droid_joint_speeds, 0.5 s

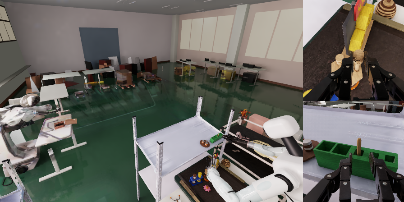R joints 47 -44 -46 69 38 -23 -76, 645 -239 366, 93 35 -10, 36 -93 5, 28. L joints -57 52 34 -71 -91 -52 150, 500 77 198, 45 -66 -60, -83 -56 0, 17. Camera -117 1122 1421, 79 -45 -42, -49 -87 0

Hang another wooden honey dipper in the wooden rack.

[0.00, 0.00, 0.00, 0.00, 0.00, 0.00, 0.00, 0.71, 0.04, 0.09, -0.02, 0.22, -0.06, 0.03, 0.24, 1.00]
